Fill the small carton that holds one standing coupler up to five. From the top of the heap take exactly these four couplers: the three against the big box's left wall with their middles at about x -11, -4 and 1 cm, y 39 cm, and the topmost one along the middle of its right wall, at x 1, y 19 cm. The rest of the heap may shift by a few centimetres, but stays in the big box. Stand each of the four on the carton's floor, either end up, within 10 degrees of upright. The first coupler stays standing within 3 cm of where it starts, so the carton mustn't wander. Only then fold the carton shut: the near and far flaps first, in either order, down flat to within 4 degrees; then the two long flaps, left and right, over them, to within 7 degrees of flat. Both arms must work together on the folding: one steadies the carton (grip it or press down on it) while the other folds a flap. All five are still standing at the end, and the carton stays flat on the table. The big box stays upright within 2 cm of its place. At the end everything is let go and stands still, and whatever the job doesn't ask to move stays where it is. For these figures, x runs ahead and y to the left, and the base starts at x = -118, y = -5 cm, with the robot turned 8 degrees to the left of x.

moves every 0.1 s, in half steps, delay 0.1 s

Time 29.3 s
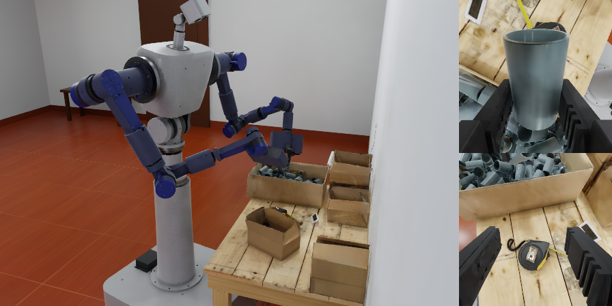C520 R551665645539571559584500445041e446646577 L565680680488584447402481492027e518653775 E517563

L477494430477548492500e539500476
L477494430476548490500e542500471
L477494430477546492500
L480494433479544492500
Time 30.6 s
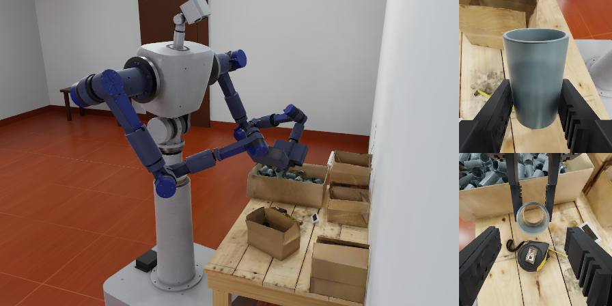C520 R553667646539571559584500445041e446645578 L557678654460569440416499554027e533654761 E517563

R521528527500502500500
R515524523
R511520517
R507510510501500502495
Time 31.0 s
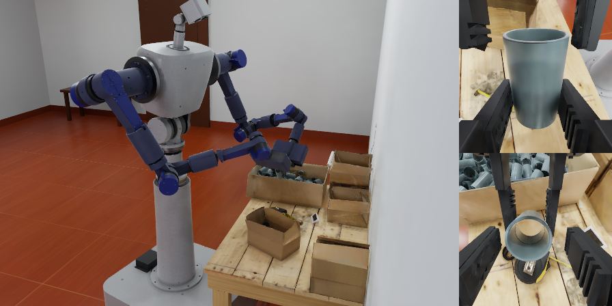C520 R556672651540571559583500444041e447644581 L557678654460569440416499554027e533654761 E517563

R501502504501500502495
R500500500500500500491
R500500500500500500491
R500500500500500500491
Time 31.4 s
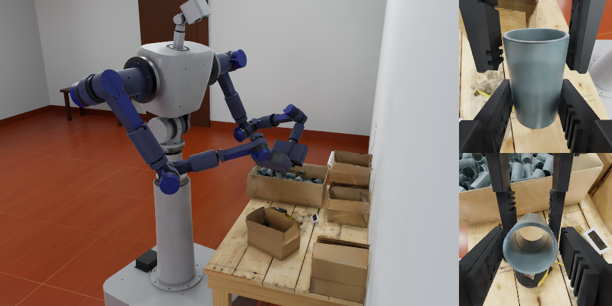C520 R556673652539571559583501444032e448644582 L557678654460569440416499554027e533654761 E517563

R500500500500500500491
R500500500500500500491
R500500500500500500491
R500500500500500500495
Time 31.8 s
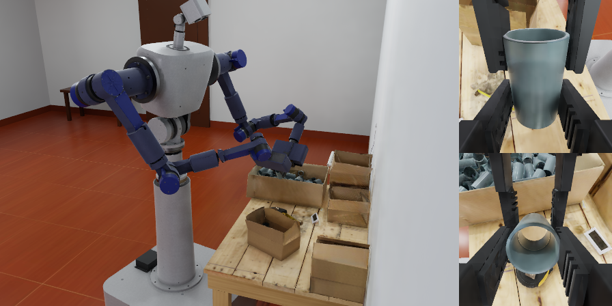C520 R556673652539571559583501445027e448644582 L557678654461569440416499554027e533654761 E517563

R500500500500500500495
R500500500500500500495
R500500500500500500506
hold
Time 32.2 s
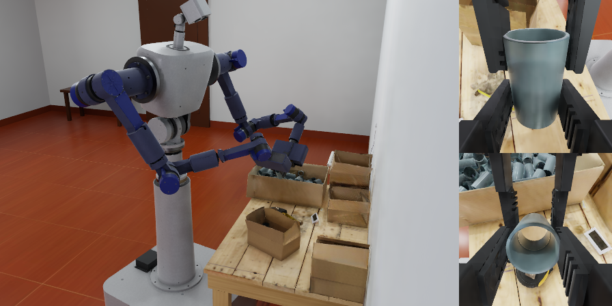C520 R556673652539571559583501445027e448644582 L557678654461569440416499554027e533654761 E517563

hold
L500500500500500500515
L500500500500500500515
L500500500500500500508
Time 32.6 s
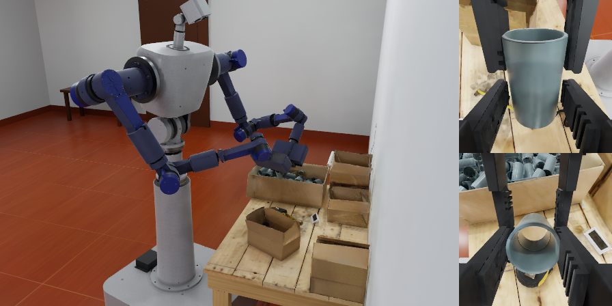C520 R556673652539571559583501445027e448644582 L557678654460569440416499554037e533654761 E517563

hold
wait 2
L507490508
L511478517
R493488490498502501500 L523472537502500499500
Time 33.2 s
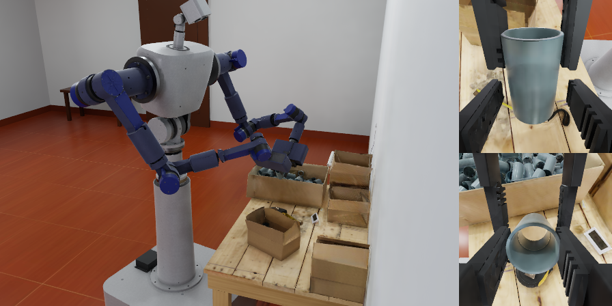C520 R556673652539571559583501445027e448644582 L557677655460569440416499554041e533654762 E517563

R487478479495502504500 L532468553504498499500
R482482453488504510500 L543488577513494494500
R479490427483508513500 L549510596522490489500
R481508401480508516500 L551518604523490487500
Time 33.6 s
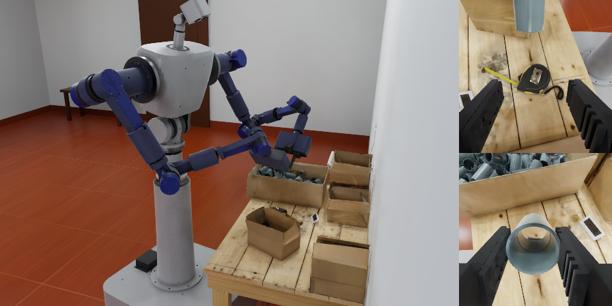C520 R553669645537576554581502442027e449644578 L565673668464574443415498552041e537650769 E517563

R483524384477508519500 L550520606524490489500
R483526378477510519500 L550522606524490489500
R482526376477510519500 L551522608524490489500
R482528376477510519500 L551520608524490489500
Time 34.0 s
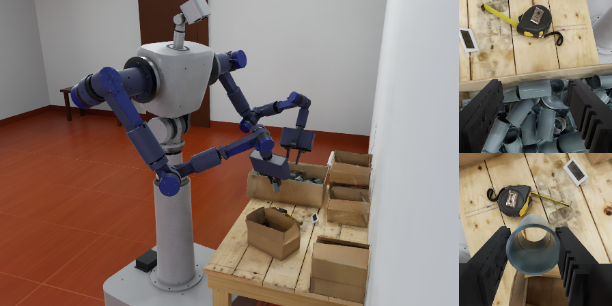C520 R549674620528589537577502436027e451642569 L576677691475586455411497545041e537644782 E517563

R482526376477510519500 L550520606524490489500
R484524388478510517500 L550522606524488489500
R488520401479508514500 L550522606524490489500
R491516426485506513500 L545528595522490489500
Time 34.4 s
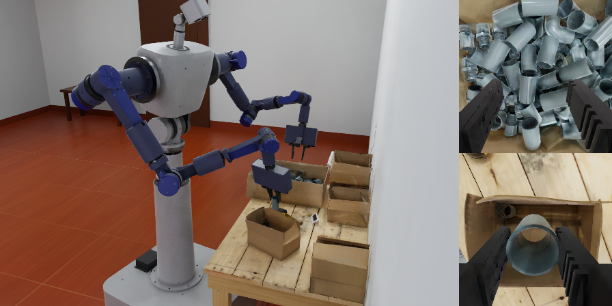C520 R545680592516597518572501430027e454639558 L588682717487595472407498536041e536637794 E517563

R492512446490504509500 L539534584522490489500
R496506472495502504500 L529548564519492492500
R500500494 L520558546515494494500
L513548530511496495500
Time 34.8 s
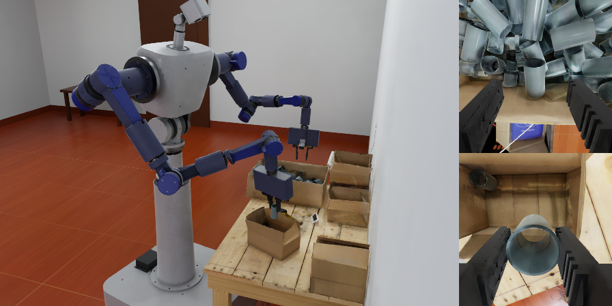C520 R544682585513598513570500429027e455637555 L595690731494599484405499530041e535633799 E517563

L507536517508496498500
L502518508
hold
hold
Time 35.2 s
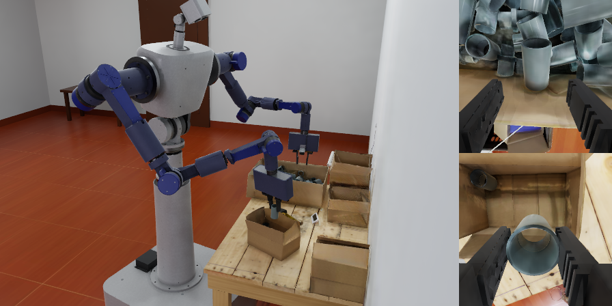C520 R544682585513598513570500429027e455637555 L596697734496599489404499528041e533634799 E517563

hold
R500514500 L500516500
R501530502 L501530502
R501552502 L501542502
R501570504 L500550500
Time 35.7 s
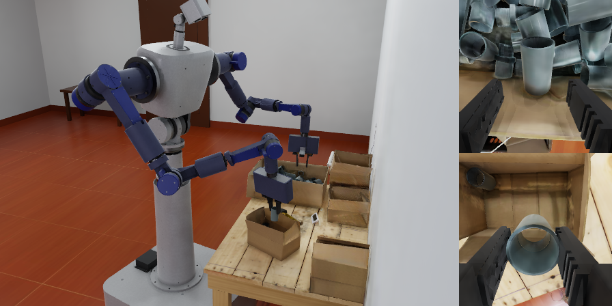C520 R544686585512598513570500429027e454638556 L596701734496599489404500528041e533635798 E517563

R499580504 L498544501
R499582502 L498534501
R498576501 L500526500
R500570500 L500520500
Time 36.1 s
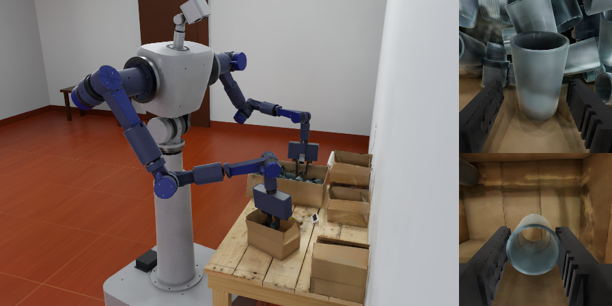C520 R544703586512598512570500428027e451641558 L596709734496599489404500528041e531636797 E517563

R500554500 L500510500
R498538501
R498530501
R501526502
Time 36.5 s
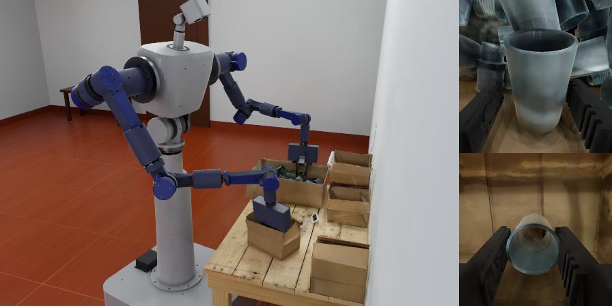C520 R544714586512598512570500429027e450642559 L596711735496599489404500528041e531637796 E517563

R500514500
hold
hold
hold
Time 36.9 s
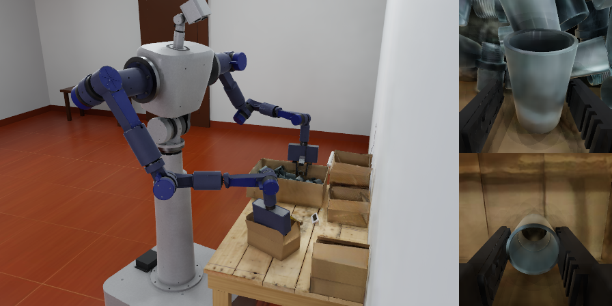C520 R544717586512598512570500429027e450643560 L596711735496599489404500528041e531637796 E517563

R500500500500498500514 L500500500500502500495
R500500500500498500508 L500500500500502500495
L500498500499500498491
L500500500500500500491
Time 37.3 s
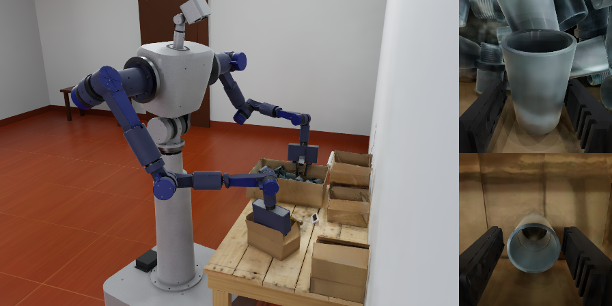C520 R544717586512598512570500429036e450643560 L596712735496599489404500529036e531637797 E517563

L500500500500500500491
L502498499499500498491
L498502501500500500491
L500500500500500500491
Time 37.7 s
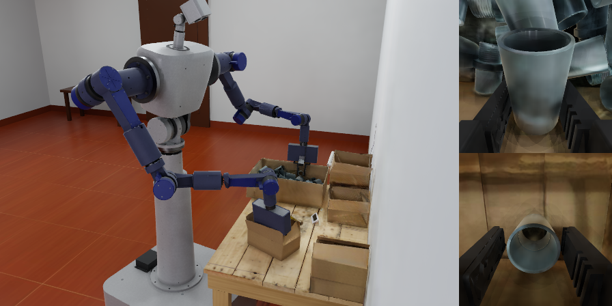C520 R544717586512598512571500429036e450643560 L596712735496599489404500529027e530637797 E517563

L500500500500500500495
L500500500500500500495
R500484500 L499484498500500500495
R500468500 L499466496500500500506
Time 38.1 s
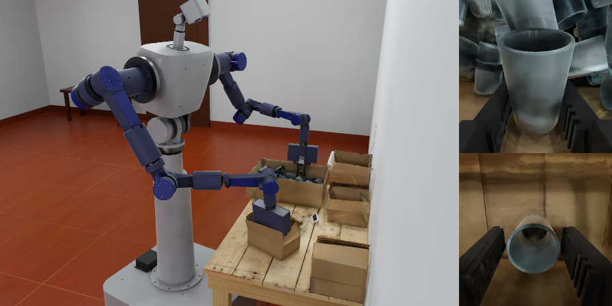C520 R544716586512598512571500429036e450643560 L596711735496599489404500529026e531637797 E517563

R499450504 L498446492
R495436506 L495428489
R495414506 L484422467493504504500
R497396503 L474422445483508507500
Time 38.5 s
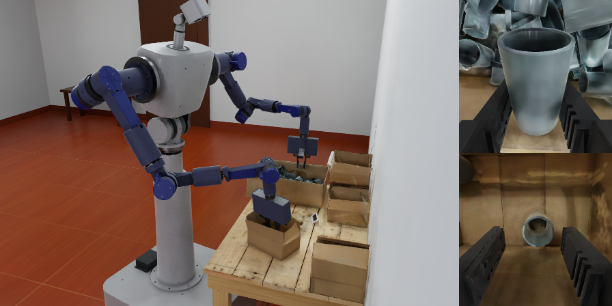C520 R544704587512598512571500429036e450642559 L594699732495599488404499529026e533635797 E517563

R505392526505498496500 L463430423479510508500
R508398548510496491500 L455440409482510509500
R512426582518492484500 L449458398480510510500
R513454609525490480500 L448474392476512509500
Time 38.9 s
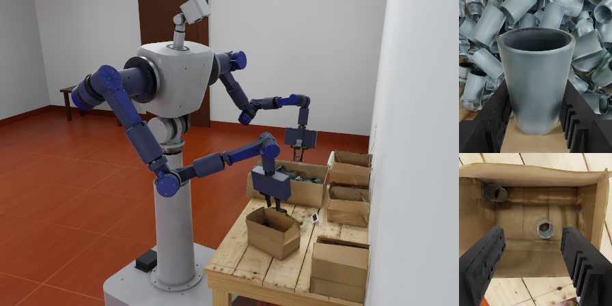C520 R545682594516597518572501431036e453640560 L586685715488596475407498536026e536638793 E517563

R513464617527488478504 L445484391478512511500
R514464619527488478500 L445490389480510510500
R512464619527490480500 L447492388479510508500
R511464618527488480500 L445492389480510510500
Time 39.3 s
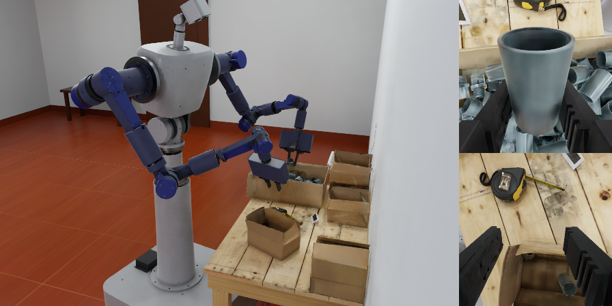C520 R548673623530586541579502438039e449644570 L573682688477589459411498545026e536646780 E517563

R512466605525490480500 L445490389480510510500
R508470593522492483500 L445490389479512508500
R508478569515494487505 L451492402481510508500
R506484550512494490505 L455494411484508509500
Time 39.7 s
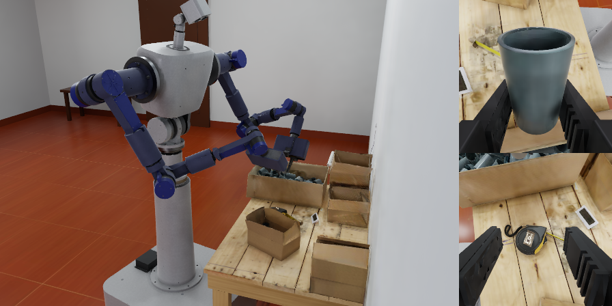C520 R550667641537574556583501444040e446646578 L563680668469581450414499551026e535651769 E517563

R502492527507496496500 L466494433488506508500
R500498506 L475494451491504505500
R500500500 L486498475
L496500493
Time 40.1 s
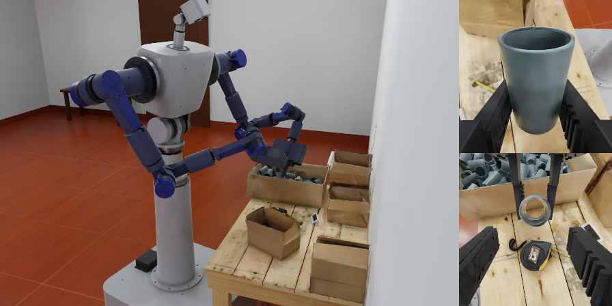C520 R550665646538571559584500446043e445646580 L555679654463575445416499555026e534654761 E517563

hold
hold
R504508507
R509516516
R515522523500500500496
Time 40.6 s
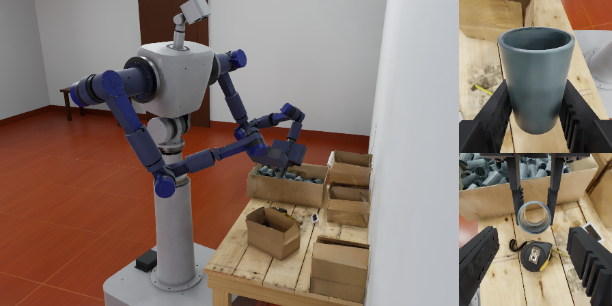C520 R551666647538571560584501446043e445646581 L555679654463575445416499555026e534654760 E517563

R516526527
R513522523500500500495
R511520518
R507510508500500500491
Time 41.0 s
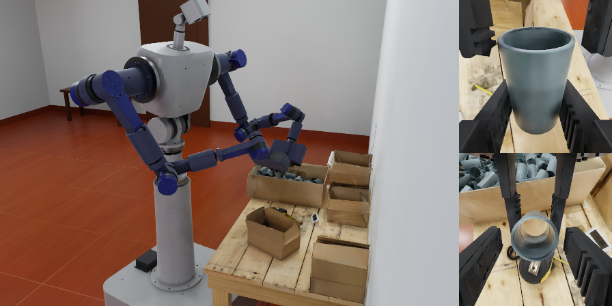C520 R554671652538571560584501446039e446645583 L555679654463575445416499555026e534654760 E517563

R501502504500500500491
R500500500500500500491
R500500500500500500491
R500498500500500500491
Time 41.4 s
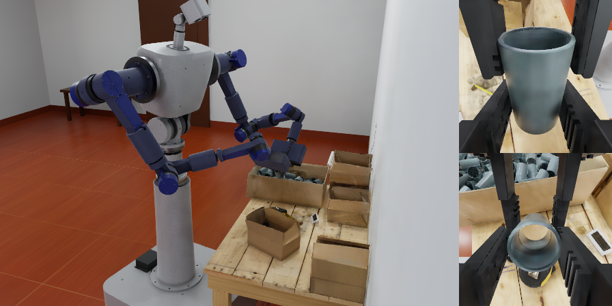C520 R555672653538571560584501446027e447645584 L555679654463575445416499555026e534654760 E517563

R500500500500500500491
R500500500499500498495
R500500500500500500495
R501500502500500500495
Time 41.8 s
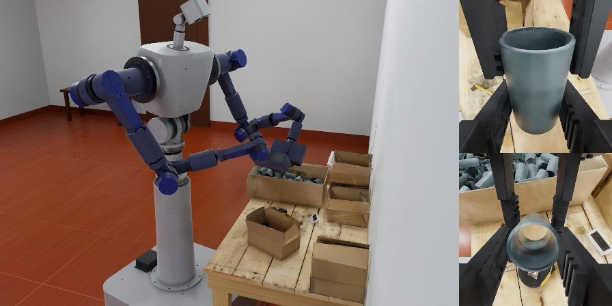C520 R555672653538571560584501446027e447645584 L555679654463575445416499555026e534654760 E517563

R500500500498500501506
hold
hold
L500500500500500500515
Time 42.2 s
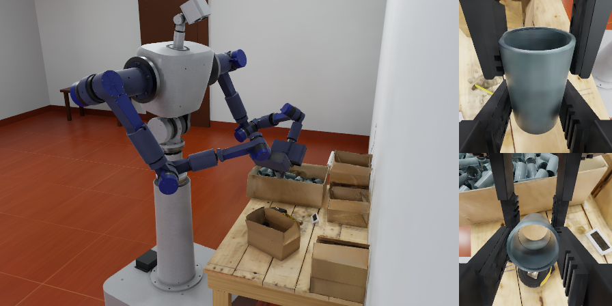C520 R555672653538571559584500445027e447645584 L556679654463575445416499555026e534654760 E517563

L500500500500500500515
L500500500500502500508
hold
hold
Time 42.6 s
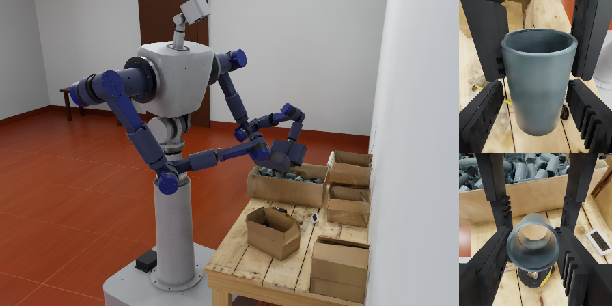C520 R555672653538571559584500445027e447645584 L556679654463575445417499555041e534654760 E517563

hold
L505488509
L511478516
R493490492498502501500 L520472532499498498500
R488480481495504504500 L528466546501498498500
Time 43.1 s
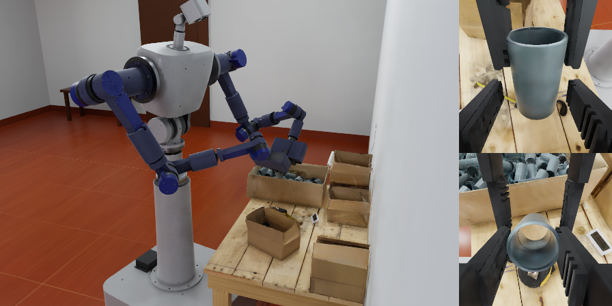C520 R555672653538571559584501445027e447644584 L557676657463575445417500555041e536653761 E517563

R481482458490504509500 L536486565522492489507
R475486436485506513500 L539506576539486482507
R472508412479508514500 L541516584542486479510
R474524395476510517500 L542522588544486479507
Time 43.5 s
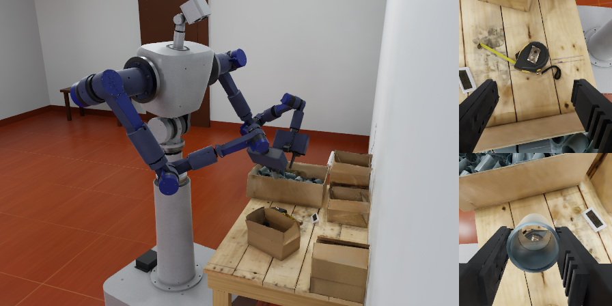C520 R549670640534580549581502441027e448644579 L566675674476589461412497547052e541649767 E517563

R471530388475510520500 L537530577539486482507
R471530388475510520500 L534536567533488484500
R469530388476512519500 L526546553524492489500
R469530388476512519500 L519556538515496494500
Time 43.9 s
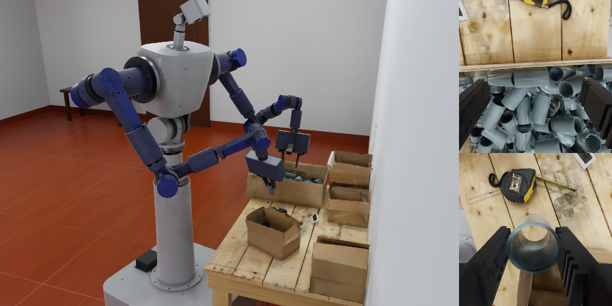C520 R543676619525591532576502435027e449644571 L572681687489598481408497538059e545646771 E517563

R473528402478508517500 L512546526509498495500
R477524413481508514500 L508534519506498498500
R483516434486506510500 L503518510
R488512451490504509500 L501504502
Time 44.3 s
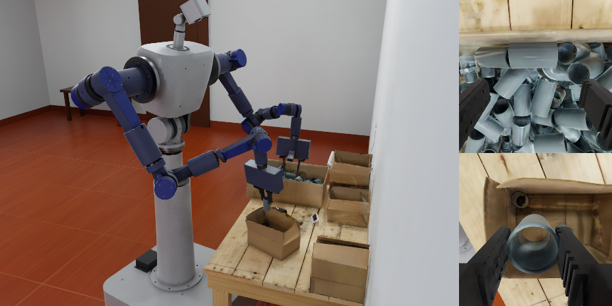C520 R538681599515597517572501430027e450643563 L575690692492599488407497536059e543645774 E517563

R495506474493502504500
R498500494
hold
hold
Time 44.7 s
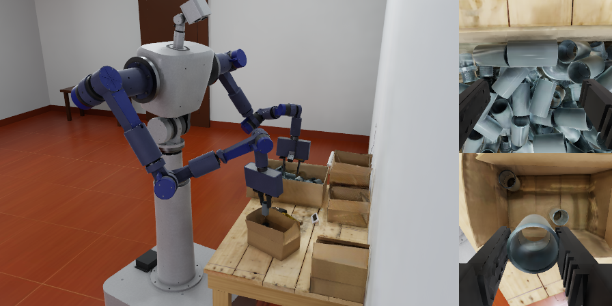C520 R537683594512598513571500429027e450643561 L575690692492599488407497536059e543645774 E517563

hold
R500516500 L498512494
R500530500502502499500 L496526487
R498550501 L495538483
R499566502501502502500 L496546480499500498500
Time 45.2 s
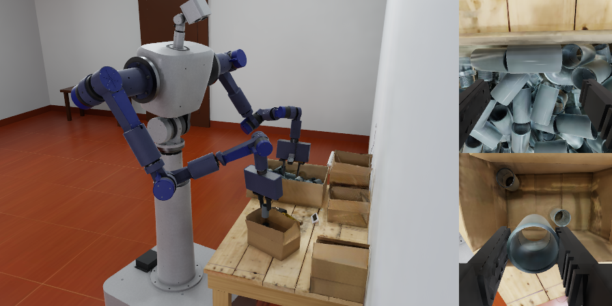C520 R537687594513598513570500429027e448644561 L575694691492599488407497536059e542646774 E517563

R499576502 L496540487
R498580501 L496532495
R498574501 L497524497
R500566500 L497518497
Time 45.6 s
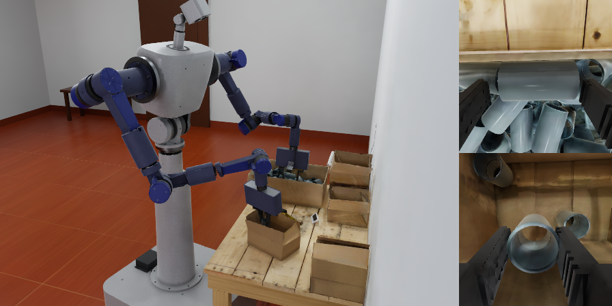C520 R537703594512598513569501428027e445646562 L574702688493599488407498536059e540647773 E517563

R500550500 L499510498
R498536501
R498528501
R500526500
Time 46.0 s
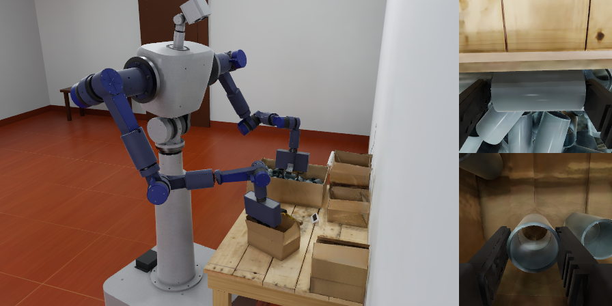C520 R536713594512598513569501428027e443647563 L574704688493599488407498536059e539647773 E517563

R500514500
hold
hold
hold
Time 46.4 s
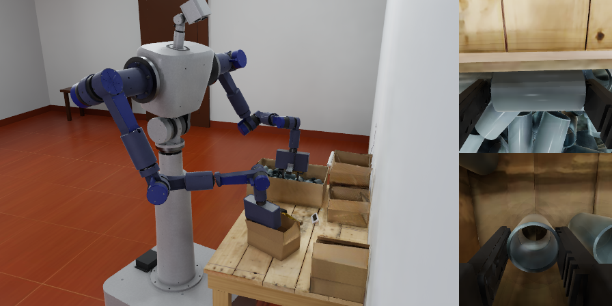C520 R536716594512598513569501428027e443648564 L574704688493599488407498536059e539647773 E517563

hold
hold
R500500500499500498514 L500498500500500500495
R500500500500500500508 L500498500500500500495
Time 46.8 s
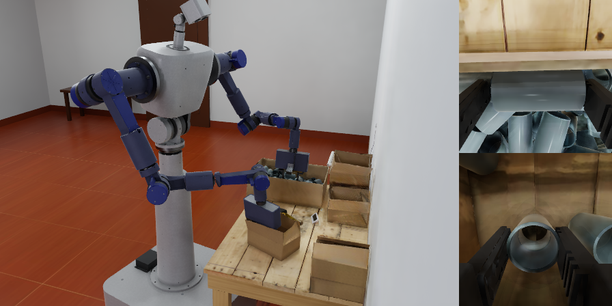C520 R536716594512598513569501428030e443648564 L574704688493599488407498536058e539647773 E517563

L500500500500500500491
L500500500500498500491
L500500500500500500491
L500500500500500500491
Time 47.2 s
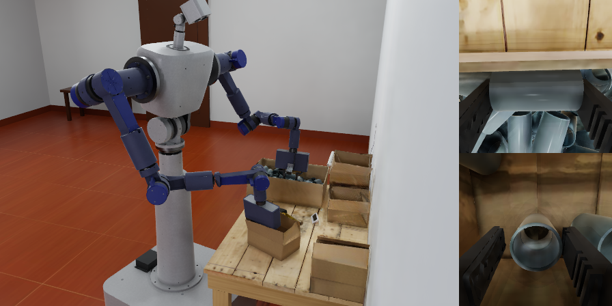C520 R536716594512598513569501428035e443648564 L574704688493599488407498536048e539647773 E517563

L500500500500500500491
L500500500500500500495
L500500500500500500495
R500486500 L502484501500500500495
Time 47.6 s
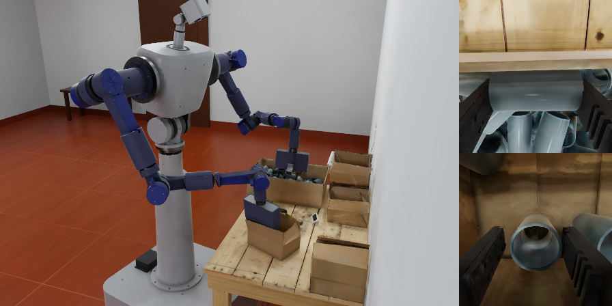C520 R536716594512598513569501428035e443648564 L574704688493599488407498536048e539647772 E517563

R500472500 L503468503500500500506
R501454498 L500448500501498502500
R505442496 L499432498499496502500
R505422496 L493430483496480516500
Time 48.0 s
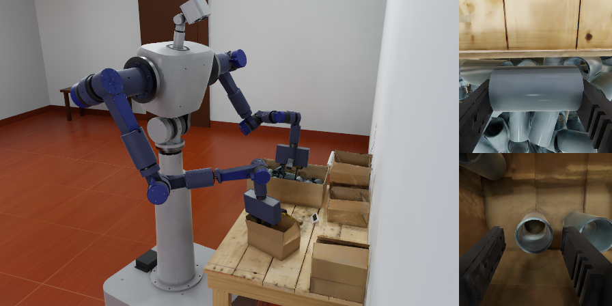C520 R536709594512598513570501428035e444647563 L574696688492599488406497535048e541647771 E517563

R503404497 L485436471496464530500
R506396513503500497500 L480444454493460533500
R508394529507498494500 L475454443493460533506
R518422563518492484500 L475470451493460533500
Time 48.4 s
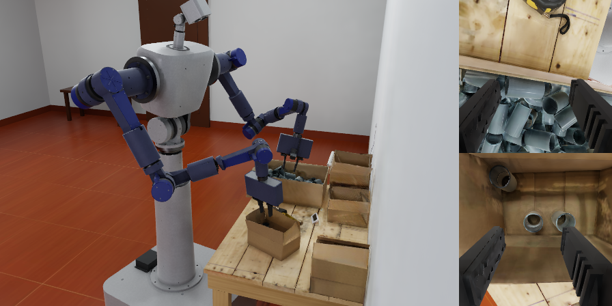C520 R537689595513598514570501429035e448645562 L570683681476595480403477509044e544649762 E517563

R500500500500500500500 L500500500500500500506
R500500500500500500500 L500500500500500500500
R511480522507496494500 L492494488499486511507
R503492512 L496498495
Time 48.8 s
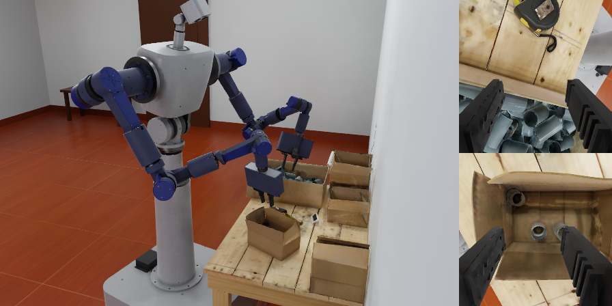C520 R539682600517597519572501430035e449644564 L568680677470592475405469499039e543651758 E517563

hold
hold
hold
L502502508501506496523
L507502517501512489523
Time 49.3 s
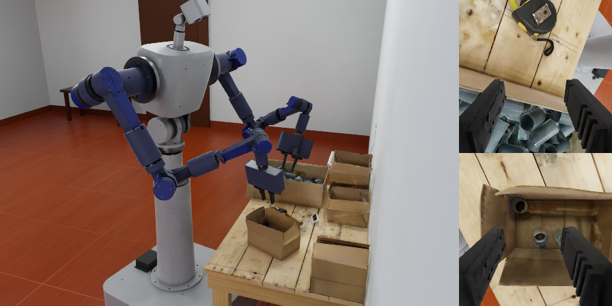C520 R540681601518596520572501431035e449644564 L568680677470592475405468499044e543651758 E517563

L511506530503520482512
L514508542504528478500
L518510547505532476500
L520512548506534471500
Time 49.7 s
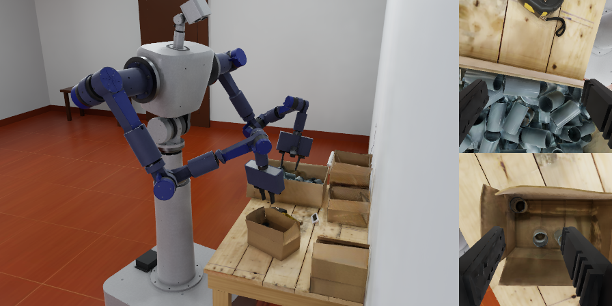C520 R540681601518596520572501431035e449644564 L571681684479596482403482516061e544649764 E517563

L516526539506526477500
L511538532504518484500
L508534521501512489500
L503530512502508493500
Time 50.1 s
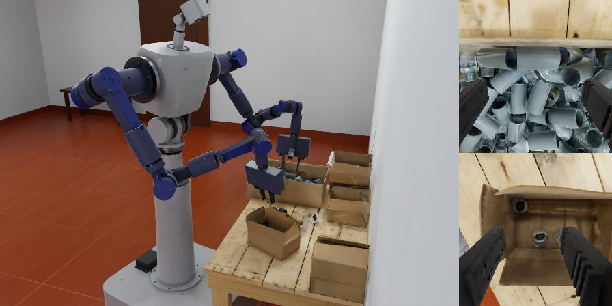C520 R540681601518596520572501431035e449644564 L574687691491599487406496533061e543646772 E517563

L502516506
L501504502
hold
hold
